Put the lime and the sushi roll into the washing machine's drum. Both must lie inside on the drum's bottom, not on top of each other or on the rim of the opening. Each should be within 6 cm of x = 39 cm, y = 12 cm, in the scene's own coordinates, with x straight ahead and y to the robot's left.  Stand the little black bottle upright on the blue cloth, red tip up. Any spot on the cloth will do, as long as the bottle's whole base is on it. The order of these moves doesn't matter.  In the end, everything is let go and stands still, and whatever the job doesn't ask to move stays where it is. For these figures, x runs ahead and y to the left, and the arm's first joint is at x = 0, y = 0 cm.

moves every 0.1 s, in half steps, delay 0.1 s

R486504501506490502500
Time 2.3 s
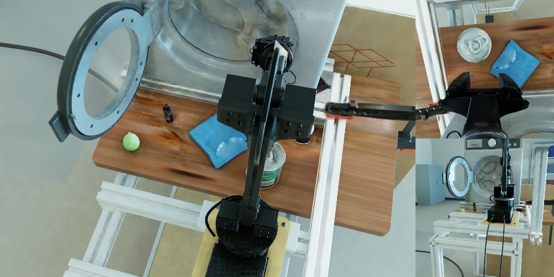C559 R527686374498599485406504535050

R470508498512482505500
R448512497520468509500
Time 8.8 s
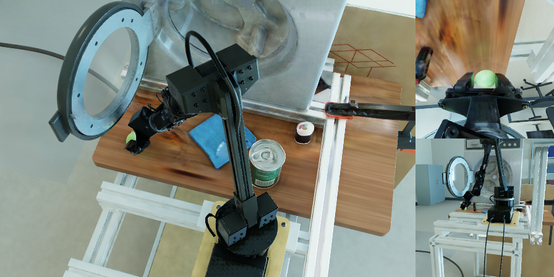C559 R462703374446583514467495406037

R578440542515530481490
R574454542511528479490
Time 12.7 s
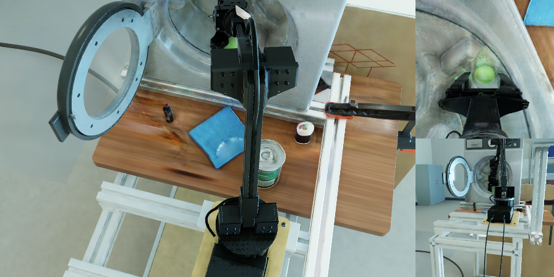C559 R509683420500591542424527441045

R504502500
hold
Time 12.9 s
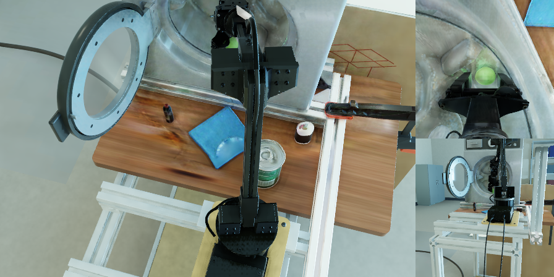C559 R510684420500591542423527442045

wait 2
R499484490
R495466480498502502500
R484468455498512508500
R472476431497522514500
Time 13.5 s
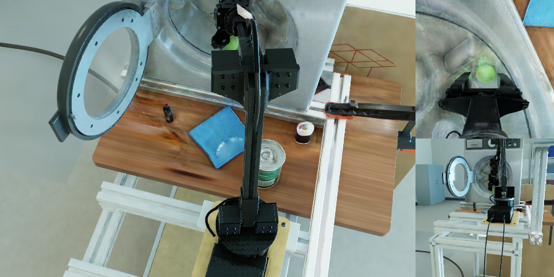C559 R510681418500591542422526444045

R475494405493530518504
R476502393493538520500
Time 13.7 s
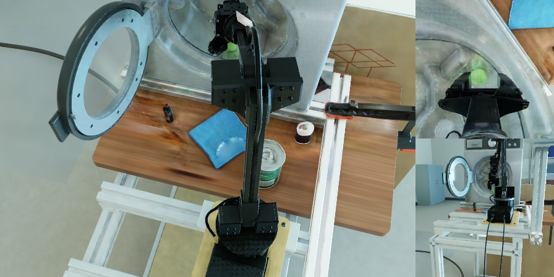C559 R508680410500592540415521451046

R513514397491546515500
R543522410492548506500
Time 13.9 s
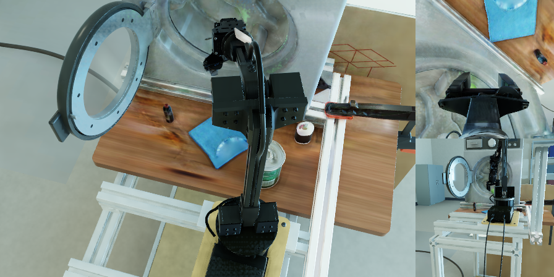C559 R508681399499593536407513464048

R572530428492546500500
R595534443492544494500
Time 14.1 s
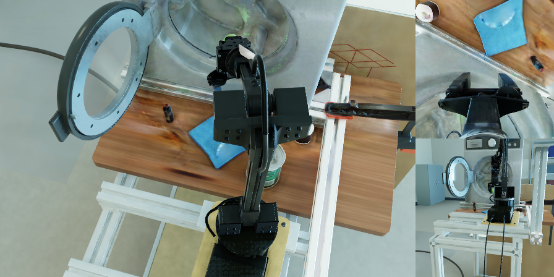C559 R512684391503594533403510480048

R604538453492546492500
R602542453490546495500
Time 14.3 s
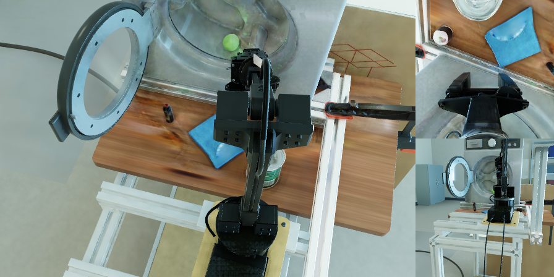C559 R522687386510595530401512495048

R594548461492542496500
R586556465492540498500
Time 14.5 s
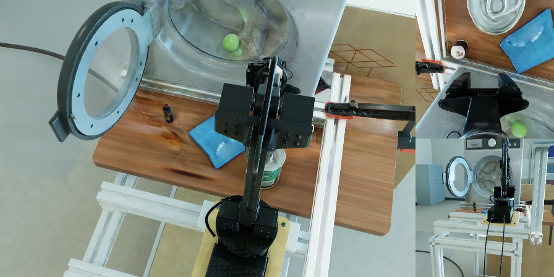C559 R533691383516595527401514509048

R569554472492534500500
R553548479494528502500
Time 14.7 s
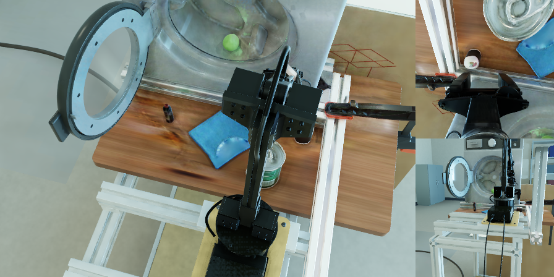C559 R541696381520595523404515522048

R535536488498518502500
R524528493500514500500
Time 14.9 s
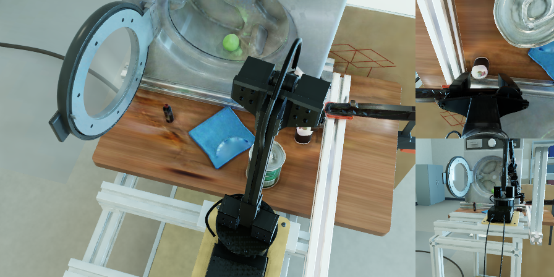C559 R546701378521596519406515529048

R512512499500508500500
R504504500
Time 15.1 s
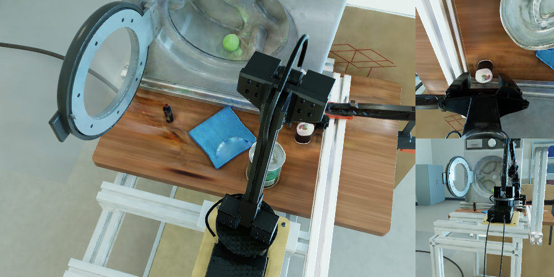C559 R548703378522596519407515533048

hold
hold
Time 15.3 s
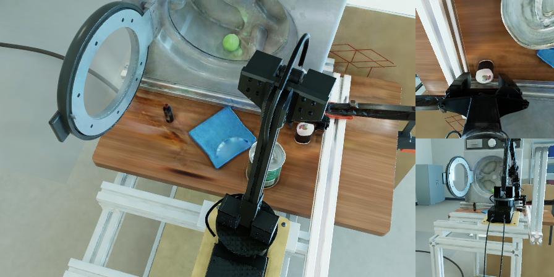C559 R548703378522596519407515534048

hold
R500512502
R498520506
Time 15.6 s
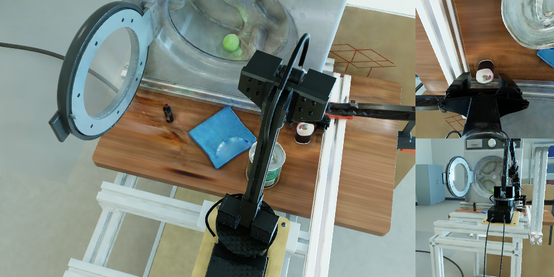C559 R548704378522596518407515534048

R496522506
R498516508
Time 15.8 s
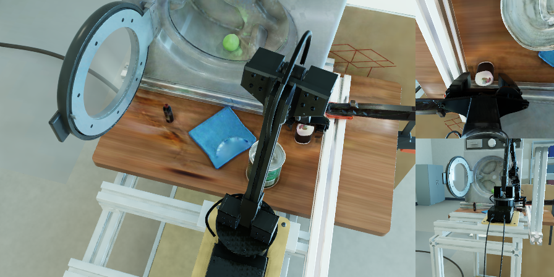C559 R548706378522596518407515535048

R498514506
R498514506
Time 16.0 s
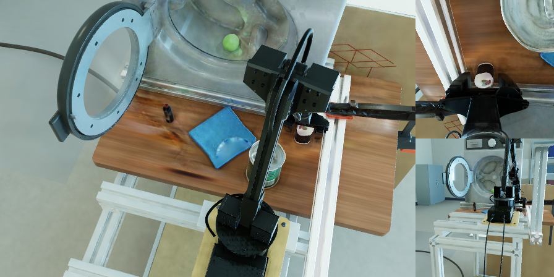C559 R548708379522596518408515535048

R498514506
R498514506
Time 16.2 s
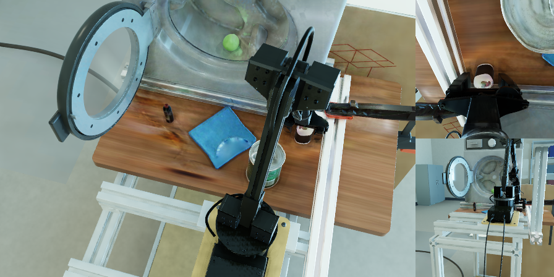C559 R549709379522596518408515535048

R498512504
R498506504502498500475
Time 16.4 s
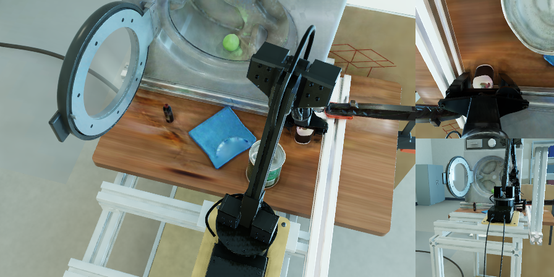C559 R549710379522596517408515535048

R498502504502498500475
R498498504502498500486
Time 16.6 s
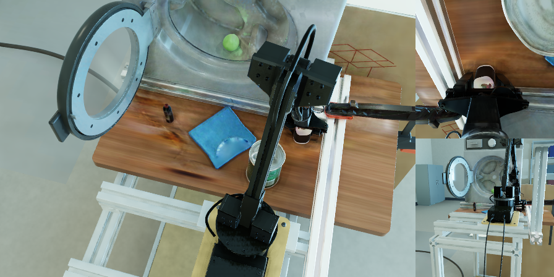C559 R549711380522596518407515535035

R498500502500498500490
R498498504500500500491
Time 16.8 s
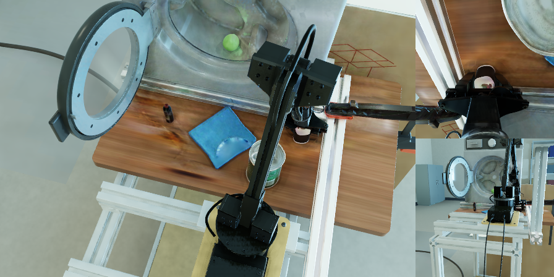C559 R549711380522596518407515535033

R498500502500500500491
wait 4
R494478498
R488456495
R470428494504490500490
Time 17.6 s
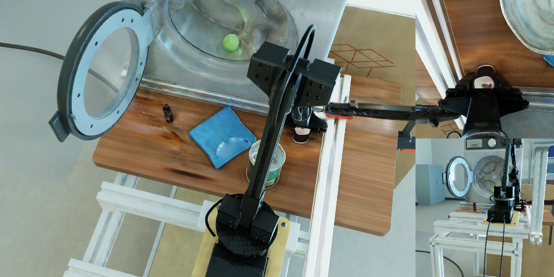C559 R548709380522596518407514535032

R454410494508480500490
R440424503510470499490
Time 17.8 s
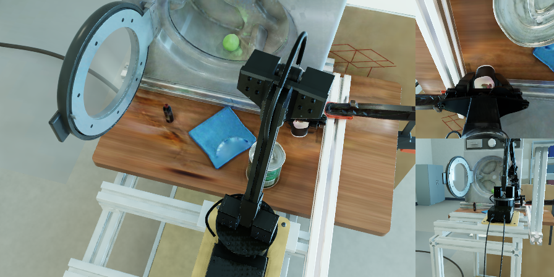C559 R545701379521596520406514531032

R434442509512464497490
R430456508510462499490
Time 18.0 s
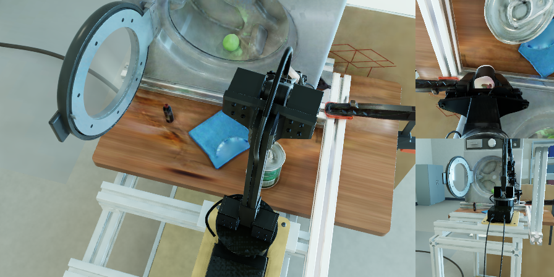C559 R539694380519595526403514520032

R432460510508462500490
R458474504504478500490
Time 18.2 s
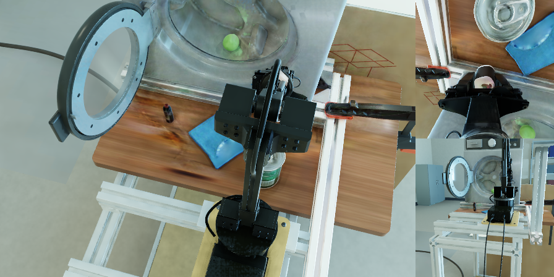C559 R532690381516594531401514508032

R456476504506478502490
R442470507506468502490
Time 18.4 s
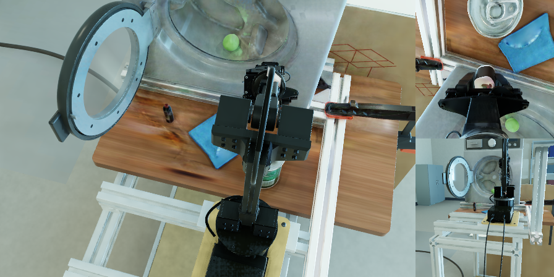C559 R528687382513593534401514500032

R458478504504476500490
R460478510506476500490
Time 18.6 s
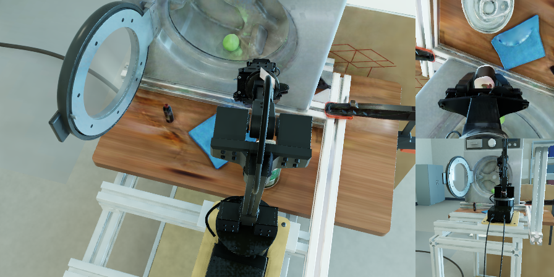C559 R522685383510593536401514490032

R449470517508466500490
R443466529508460500490
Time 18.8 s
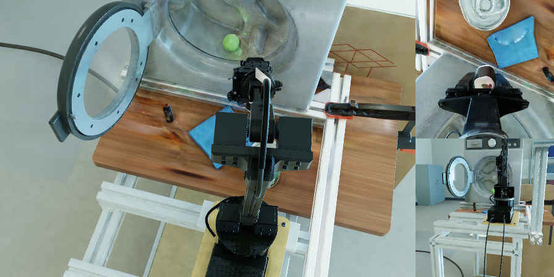C559 R519683383507592538403515481032

R448468539508462498490
R454476546508462494490
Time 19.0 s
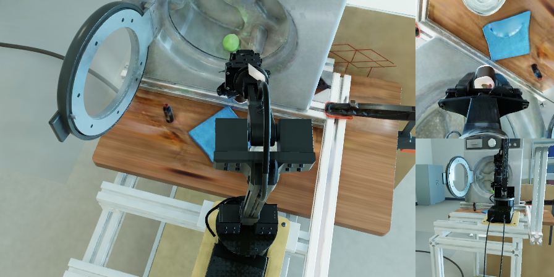C559 R513680387502591542407516468032

R459484550506462492490
R467492560502464492490
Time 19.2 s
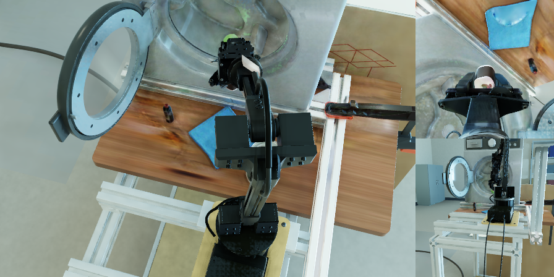C559 R509677392499589545412521456032

R473494565501464490490
R486500539500480494490
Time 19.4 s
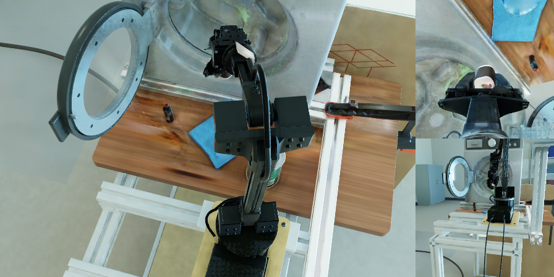C559 R505676398496589546420525445032

R486502539500482492490
R485500557501472488490
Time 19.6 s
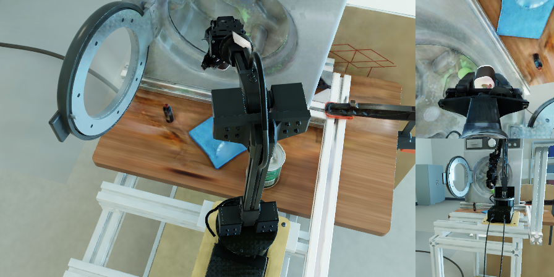C559 R504675403496589546425527440032

R488502547502478492490
R490506539500482492490
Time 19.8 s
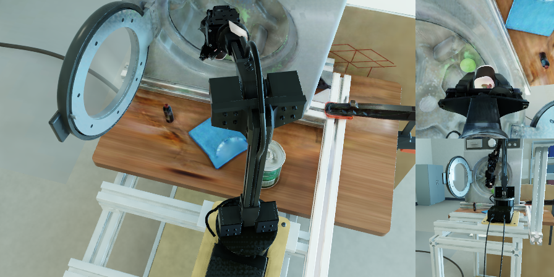C559 R502675408495588547432531434032

R490502543501480490490
R490504543502480492490
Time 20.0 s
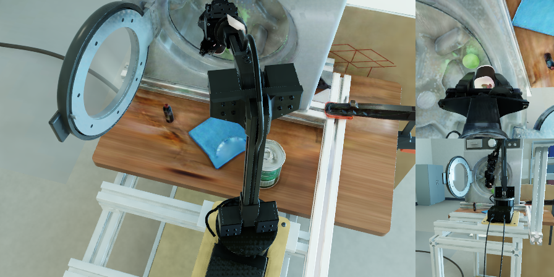C559 R501675412495588547437533430032

R493504526500488494490
R499510518498494496490
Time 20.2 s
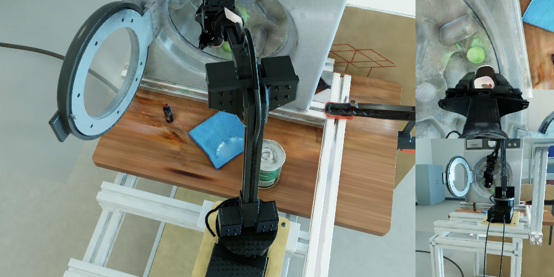C559 R501676416495588547442536427032

R499514516500494498490
R501516516500494498490
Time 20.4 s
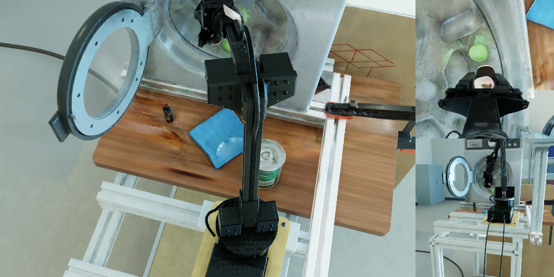C559 R500676418495588547444536425032

R501512514
R501508514500498498490
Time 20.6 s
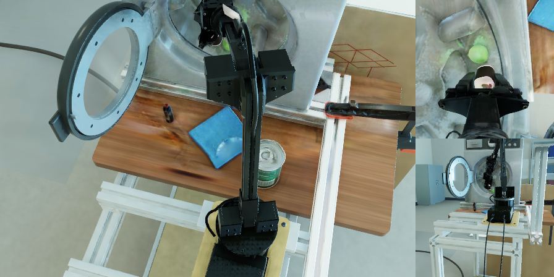C559 R500678419495589546446536424032

R503508512
R501510512500496498490
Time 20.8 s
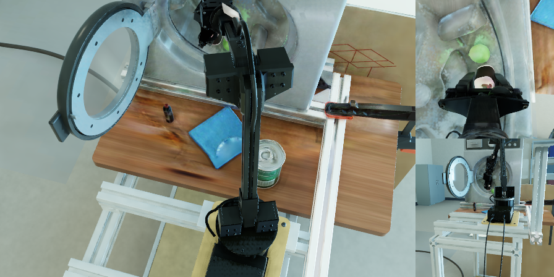C559 R500679420495589545446536424032

R503508512
R502504508502498498514
